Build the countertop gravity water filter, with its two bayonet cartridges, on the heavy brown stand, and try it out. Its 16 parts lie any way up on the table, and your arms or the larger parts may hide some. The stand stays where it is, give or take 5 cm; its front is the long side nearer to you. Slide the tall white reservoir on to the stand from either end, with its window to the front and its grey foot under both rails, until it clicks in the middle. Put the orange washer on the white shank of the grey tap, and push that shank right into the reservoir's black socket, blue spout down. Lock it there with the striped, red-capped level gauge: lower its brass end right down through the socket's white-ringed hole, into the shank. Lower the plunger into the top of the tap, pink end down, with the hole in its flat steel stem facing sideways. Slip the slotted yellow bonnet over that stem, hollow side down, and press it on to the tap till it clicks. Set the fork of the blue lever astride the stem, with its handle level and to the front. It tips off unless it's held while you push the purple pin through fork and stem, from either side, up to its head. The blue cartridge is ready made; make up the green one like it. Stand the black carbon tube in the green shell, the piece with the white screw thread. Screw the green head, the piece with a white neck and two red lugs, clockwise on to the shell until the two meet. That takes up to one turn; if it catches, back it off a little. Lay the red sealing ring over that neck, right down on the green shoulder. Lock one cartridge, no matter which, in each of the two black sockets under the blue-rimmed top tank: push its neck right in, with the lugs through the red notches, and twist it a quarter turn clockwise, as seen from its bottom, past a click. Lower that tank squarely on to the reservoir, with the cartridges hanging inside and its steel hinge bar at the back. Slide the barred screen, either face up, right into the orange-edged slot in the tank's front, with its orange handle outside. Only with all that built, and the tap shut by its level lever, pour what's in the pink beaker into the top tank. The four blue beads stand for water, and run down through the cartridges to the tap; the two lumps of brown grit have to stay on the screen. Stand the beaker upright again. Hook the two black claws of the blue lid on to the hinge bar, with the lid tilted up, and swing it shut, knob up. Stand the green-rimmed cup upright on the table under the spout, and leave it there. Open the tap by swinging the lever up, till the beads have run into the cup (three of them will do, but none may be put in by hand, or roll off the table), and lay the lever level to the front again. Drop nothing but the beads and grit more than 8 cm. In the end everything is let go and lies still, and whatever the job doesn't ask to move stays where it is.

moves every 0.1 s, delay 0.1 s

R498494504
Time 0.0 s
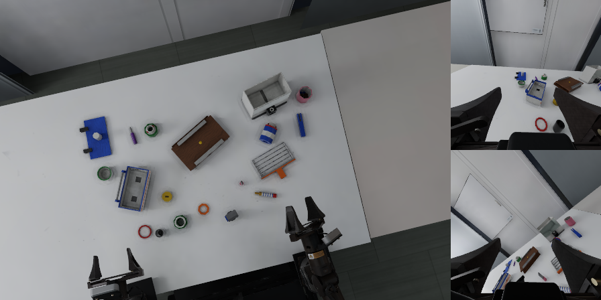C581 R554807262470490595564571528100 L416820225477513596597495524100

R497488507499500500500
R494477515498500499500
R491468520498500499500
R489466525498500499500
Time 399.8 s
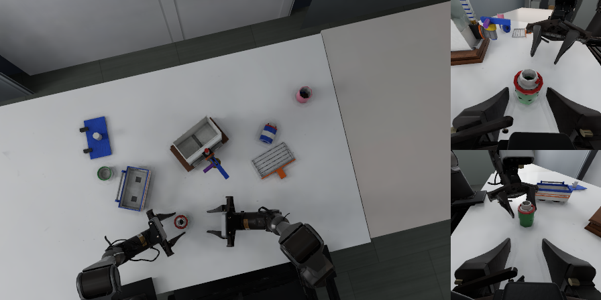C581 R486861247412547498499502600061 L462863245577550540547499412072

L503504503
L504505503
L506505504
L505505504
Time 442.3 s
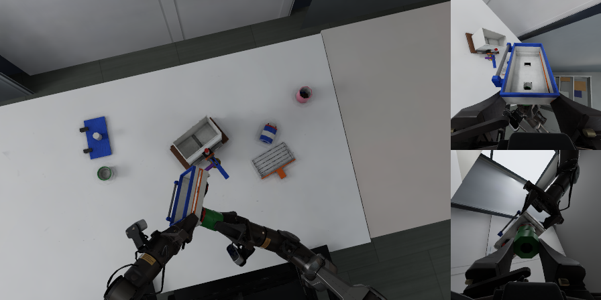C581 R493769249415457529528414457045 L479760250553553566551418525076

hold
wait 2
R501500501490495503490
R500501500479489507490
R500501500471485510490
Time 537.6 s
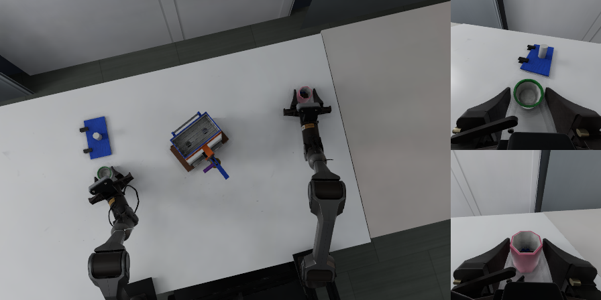C581 R571863362495524597600500506061 L394866289452551572583500555064

R498502499499500501490 L500500500500500500490
R498502499499500501490 L500500500500500500490
R498502499499500501490 L500500500500500500490
R498502499499500501490 L500500500500500500490
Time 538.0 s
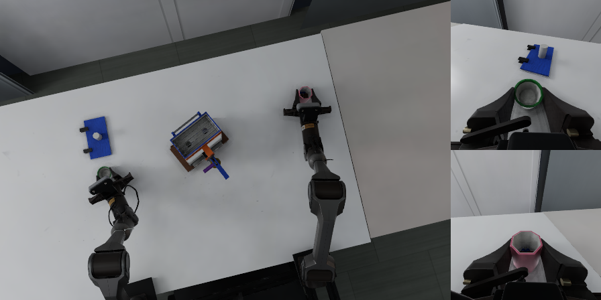C581 R571863362495524597600500505047 L394866289452551572583500555050

R498501499500500501490 L500500500500500500490
R498501500500500501495 L500500500500500500495
R498501499499500501495 L500500500500500500495
R498501499500500500495 L500500500500500500495
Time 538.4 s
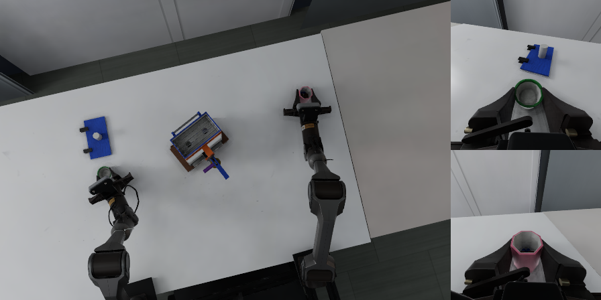C581 R571863362495524597600500505046 L394866289452551572583500555049

R498501500500500500505 L500500500500500500505
R498501500
R498501499
R498501499
R498501499
R498501499
R498501499
R498501500
hold
R499495500500500501490
R500489500
R499471499
R499454499501500500490
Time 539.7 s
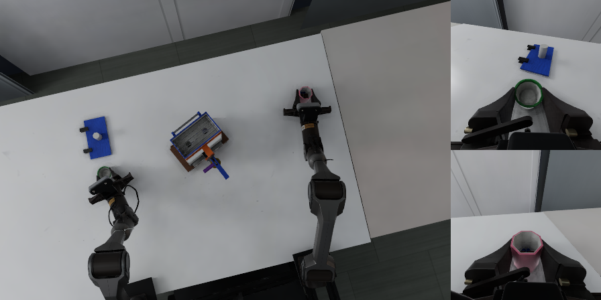C581 R570862362495526597600501505046 L394866289452551572583500555049

R496436499504498500490
R493429498506496501490
R487429494505494501490
R484432491504494500490
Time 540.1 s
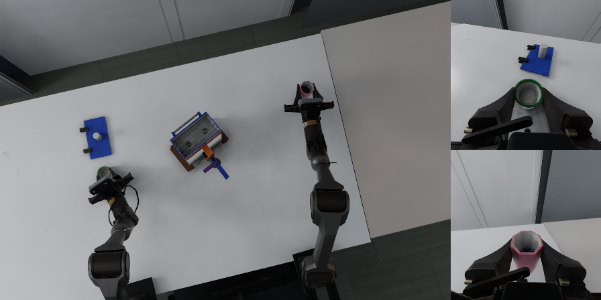C581 R568843362492522597600501508046 L394866289452551572583500555049

R479436488502493499490
R473439485501492499490
R466443482500492498490
R461445480500492497490
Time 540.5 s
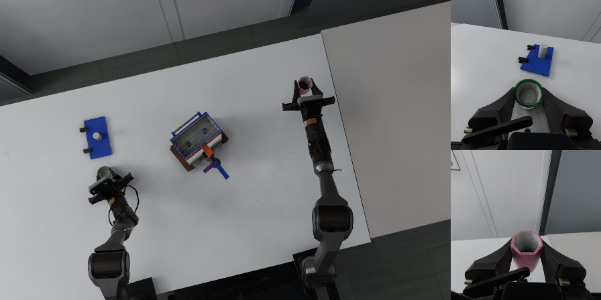C581 R561824359484521597599501516046 L394866289452551572583500555049

R457448478499492495490
R455449477499492495490
R459456479500494495490
R463462481500495495490
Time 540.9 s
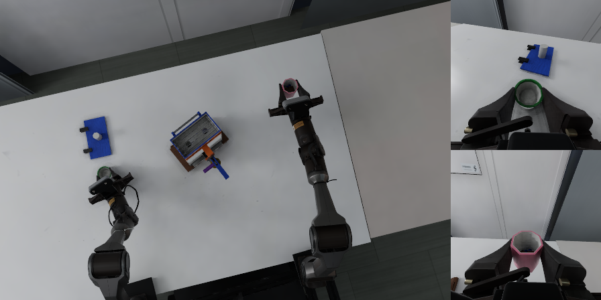C581 R547809352476524594597496526046 L394866289452551572583500555049

R467468482500496495490
R468471482500497496490
R468472482501498496490
R467472482501498496490
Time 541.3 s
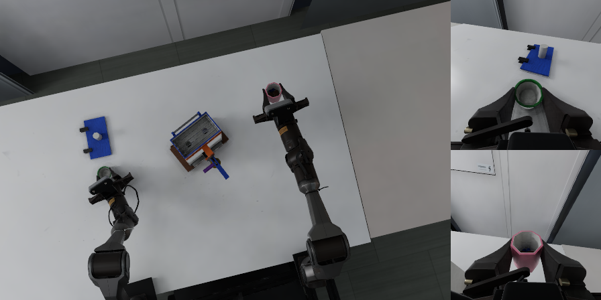C581 R534801346472528592595491531046 L394866289452551572583500555049

R466474481501498496490
R466475480502499495490
R466476481502499495490
R466478481503500496490
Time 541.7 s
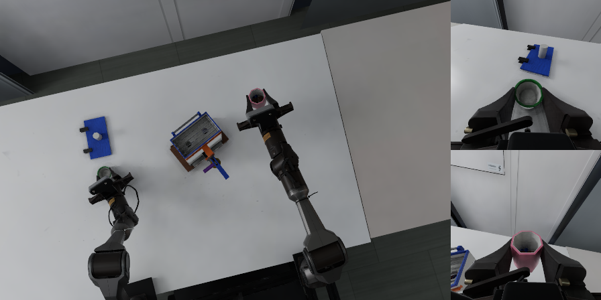C581 R521796339470530591593487535046 L394866289452551572583500555049

R466480480504501496490
R467482480503502496490
R467484481504503496490
R467488481505503495490
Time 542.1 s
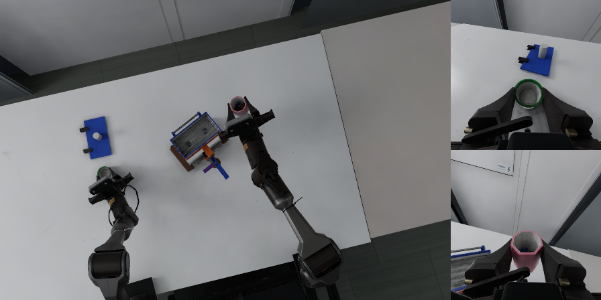C581 R508793332471531591591481536046 L394866289452551572583500555049

R467493483505504496490
R480496490504503497490
R485500493504504496490
R487501494504505496490
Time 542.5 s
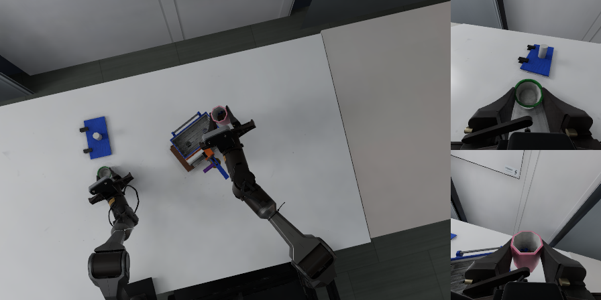C581 R496792326472529592590475535046 L394866289452551572583500555049

R488502494504506496490
R488501494504505497490
R494498497504504498490
R498499500503504498490
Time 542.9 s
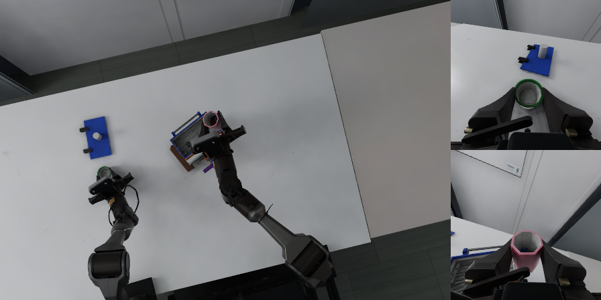C581 R490796323476528593590469532046 L394866289452551572583500555049

R501500501503504499490
R502501501503504499490
R502501501503504499490
R502503500503503498490
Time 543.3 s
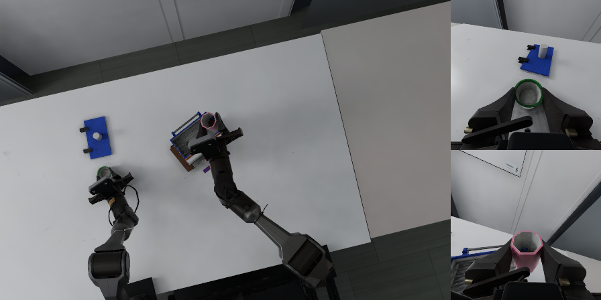C581 R489797323479527594590468529046 L394866289452551572583500555049

R502505500502503497490
R502505501502503497490
R503502501502503498490
R504499502501503499490
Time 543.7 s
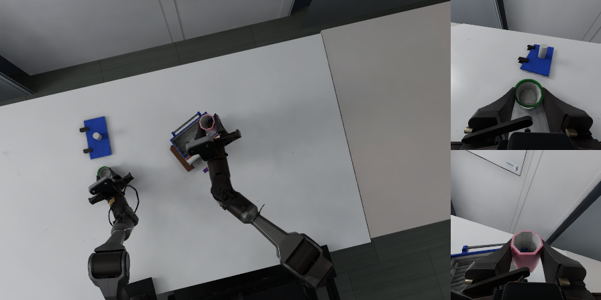C581 R488799322480526594589465528046 L394866289452551572583500555049

R505497502
R505496502
R505496502
R505496502
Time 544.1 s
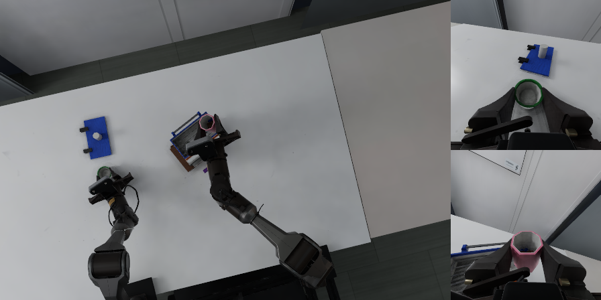C581 R488800322481527595590465528046 L394866289452551572583500555049

R504496502
R504496502
R505495501
R505495502
R505495502
R505495502
R504495501
R505495501503501496490
R506494501503500492490
R506494502504498485490
R507494502505496480490
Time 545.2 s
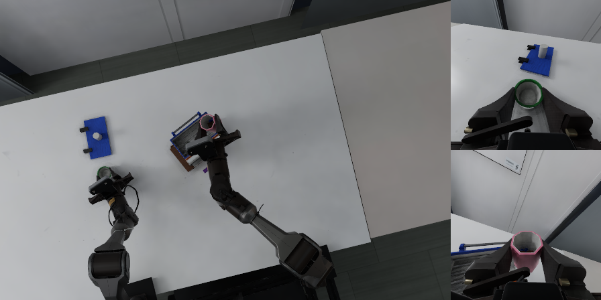C581 R489800322482526595588461528046 L394866289452551572583500555049

R506494501506496477490
R506495501506495476490
R505495502506495476490
R505495502506495476490
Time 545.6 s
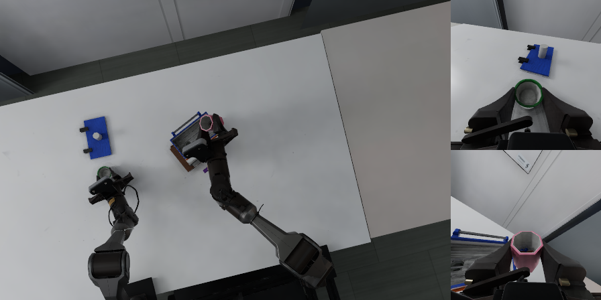C581 R489800322482527595573440531046 L394866289452551572583500555049

R505495502506495476490
R504496502506495476490
R503497503506495475490
R503499503506495475490
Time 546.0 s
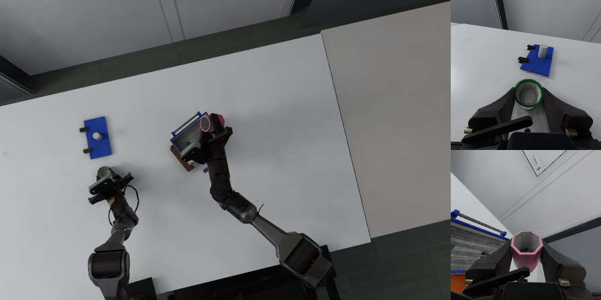C581 R489800322481527595552421532046 L394866289452551572583500555049

R502500503506495475490
R501502503506495476490
R501503502506495475490
R500504502505495475490
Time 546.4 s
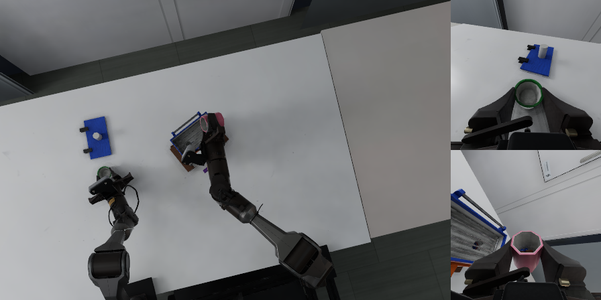C581 R488800323481526595527409531046 L394866289452551572583500555049

R499505501505495475490
R499505501505495475490
R498503500506495476490
R498501500506495475490
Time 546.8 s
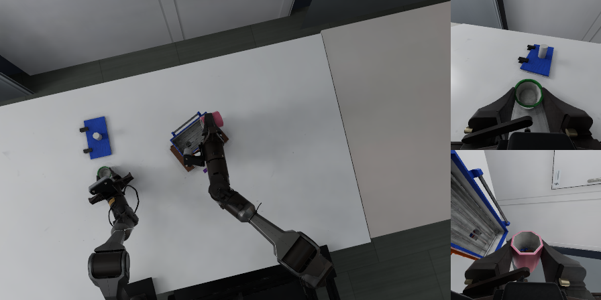C581 R488803323481527594500404527046 L394866289452551572583500555049

R498499500506495475490
R498498500506495475490
R498496500506496476490
R497493500506496477490
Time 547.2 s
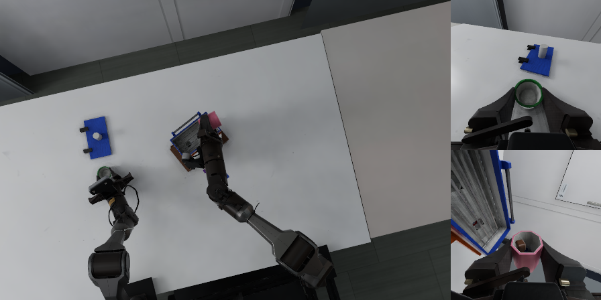C581 R486804323482527594471407521046 L394866289452551572583500555049

R497493499506495477490
R497494499505495477490
R497495499505496477490
R497495498505496477490
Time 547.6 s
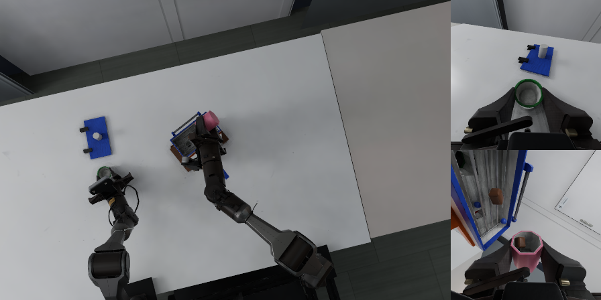C581 R485803322482527594446417513046 L394866289452551572583500555049

R497496498505496477490
R498497498505495477490
R498497498505495477490
R499498498505495477490
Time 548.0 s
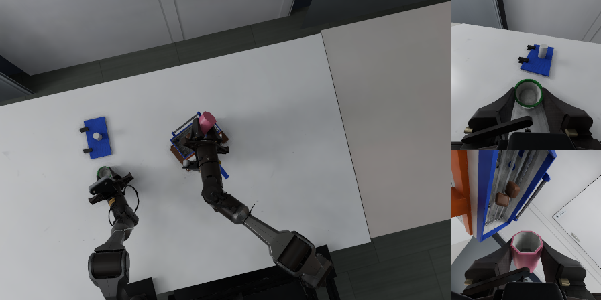C581 R483803321482527594426433505046 L394866289452551572583500555049

R500498499504497484490
R501497500503500492490
R502497501502501497490
R502497501
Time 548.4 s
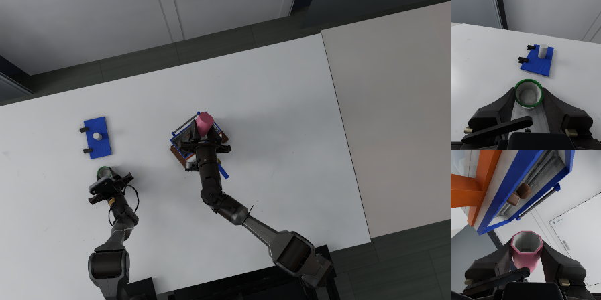C581 R482803320482527594416446500046 L394866289452551572583500555049

R501496501
R501496501
R502496501
R502496502
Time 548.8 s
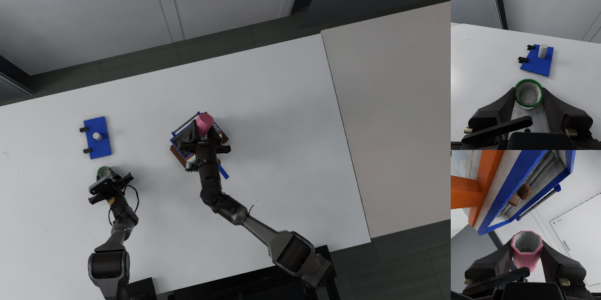C581 R482803320482527594416446500046 L394866289452551572583500555049

R502495502
R502496501
R502496501
R502496502
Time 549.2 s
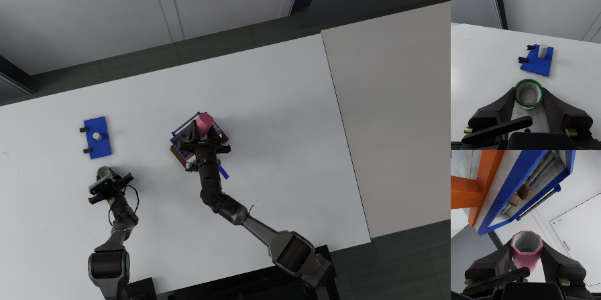C581 R482803320482527594416446500046 L394866289452551572583500555049

R502496502
R502496502
R502496501
R502495501
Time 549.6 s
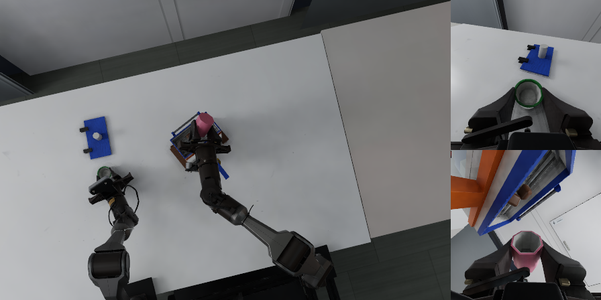C581 R482803320482527594416446500046 L394866289452551572583500555049

R501496501
R501496501
R501496501
R501496501
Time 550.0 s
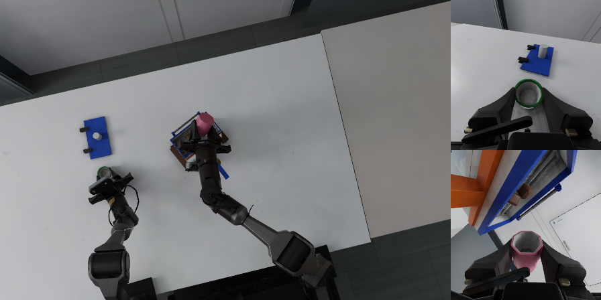C581 R482803320482527595416446500046 L394866289452551572583500555049

R501496501
R501496501
R501497501
R501498501
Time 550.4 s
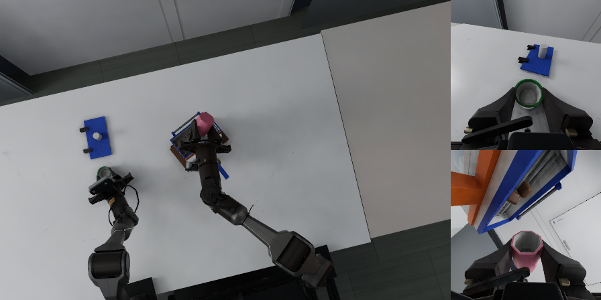C581 R482803321483527595416446500046 L394866289452551572583500555049

hold
hold
hold
hold
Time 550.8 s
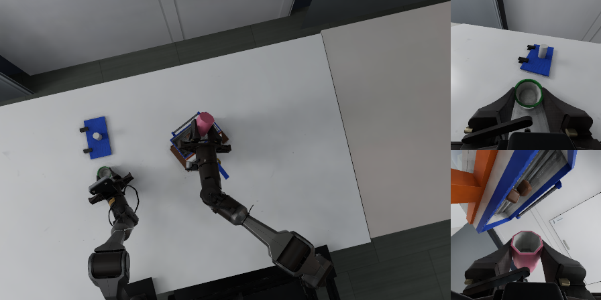C581 R482802321483526595415447500046 L394866289452551572583500555049

hold
R500493500
R500487500
R501479500498500505490
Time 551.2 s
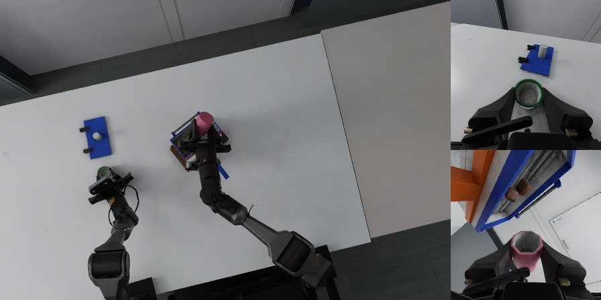C581 R482801321483526595415447499046 L394866289452551572583500555049

R503474500496499511490
R508474502494499517490
R514476506493499522490
R519483510492500523490
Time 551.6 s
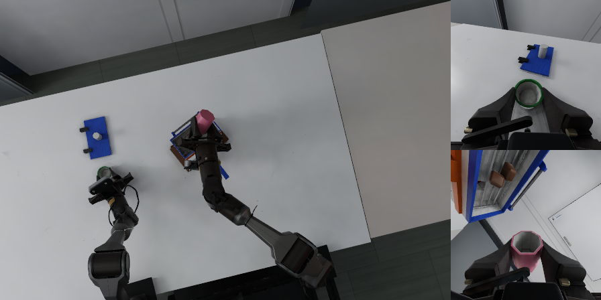C581 R483794321480528594421439501046 L394866289452551572583500555049

R521487511491500525490
R523492511491501525490
R525496511490502525490
R526499512490502525490
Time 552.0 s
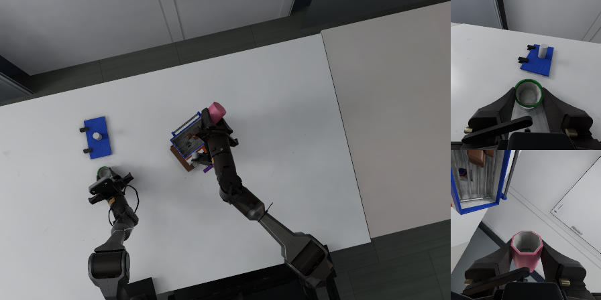C581 R491790326476530592438422509046 L394866289452551572583500555049

R527500513490502526490
R528501513491503526490
R529501513492504526490
R529502513492504526490
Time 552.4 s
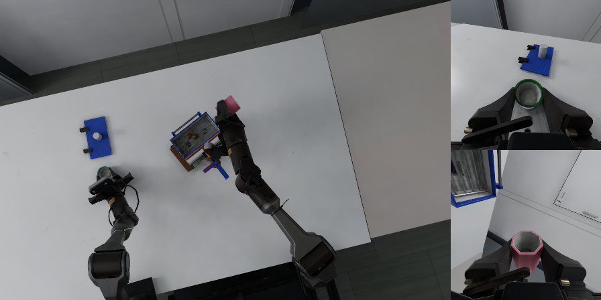C581 R501790331473532591460410520046 L394866289452551572583500555049

R529503513492504526490
R529504513492505526490
R529504513493505526490
R530505513494506526490
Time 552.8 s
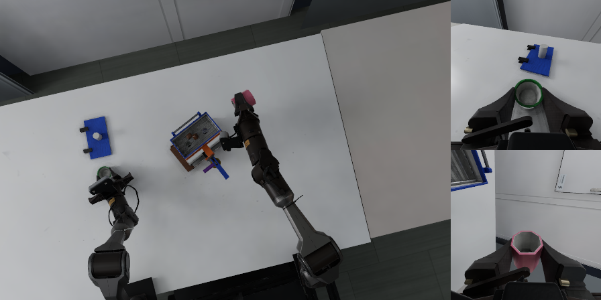C581 R512792336472533590485406530046 L394866289452551572583500555049

R530505514494506527490
R530506514495506527490 L500493500
R530507514495506527490 L500486500
R527509513495506526490 L506474499500503500500
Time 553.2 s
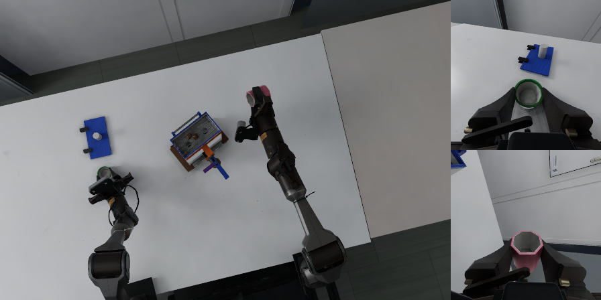C581 R523795341472531591512407536046 L394865289453551572584500555049

R525511513496506524490 L511462498501506500500
R519510510496505520490 L511463497501506500500
R518510509497504518490 L522474493500509501500
R517510509498504518490 L532484490498511501500
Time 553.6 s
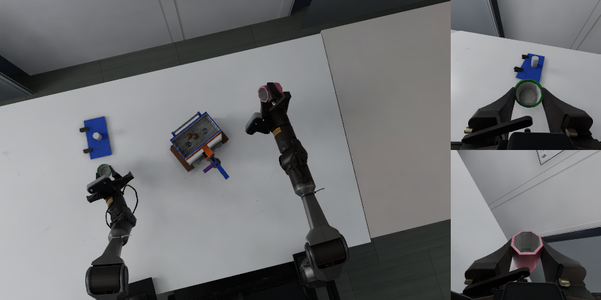C581 R532799345473530592534414538046 L397854290457550575586498550049

R518510510498505518490 L540488488498512500500
R514508508499504514490 L532491492499510501500
R514508508499504514490 L533493492499510501500
R516508508499504514490 L536494491500510501500
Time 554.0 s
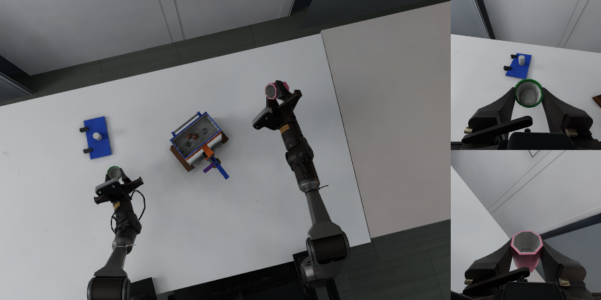C581 R537802348474528592548421538046 L408850288466551579591498540049

R519510509499505516490 L542494490500512501500
R515508507499504514490 L532495491500509501500
R515508507500504515490 L532496492500509501500
R517509508500504516490 L536496491500509501500
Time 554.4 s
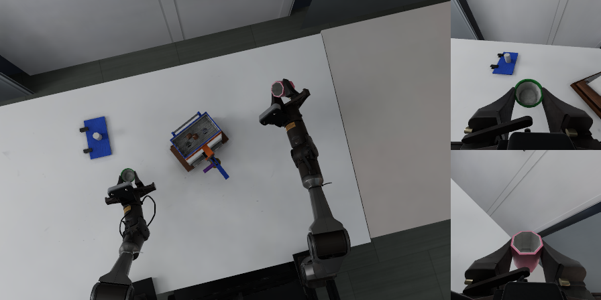C581 R542806350475527593558428537046 L420849286475551583595498530049

R519511510500505517490 L542497490500510501500
R516509508500505514490 L530497492500507501500
R516510507500505514490 L529497492501507501500
R517510507500505516490 L532497491501508500500
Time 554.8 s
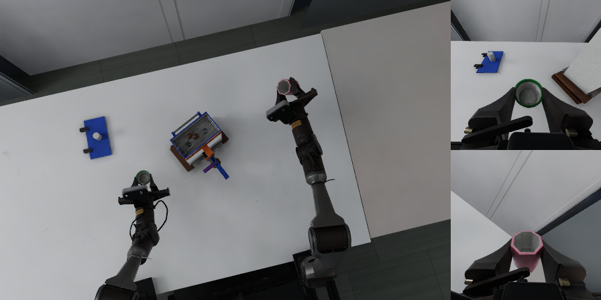C581 R547810353477526594569436535046 L433849284485551584598498519049

R520512509500506517490 L538498490501509500500
R516510507500505514490 L529497492501506500500
R516511507501506514490 L528498493502506501500
R517513507501506515490 L531498493502507501500
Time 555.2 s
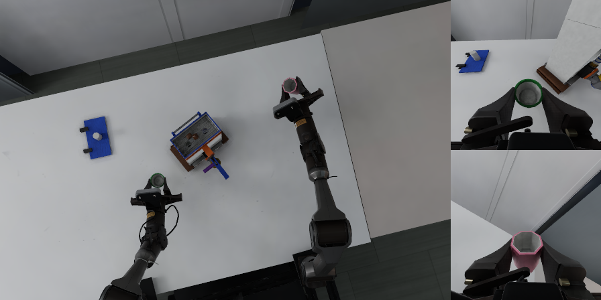C581 R552815355479525595578446531046 L445850282494552585600498509049

R520515509501507517490 L538499493502509501500
R518512507501506514490 L528500494501507501500
R518513506501506514490 L528502496501507501500
R518515507501506515490 L532503497502507501500
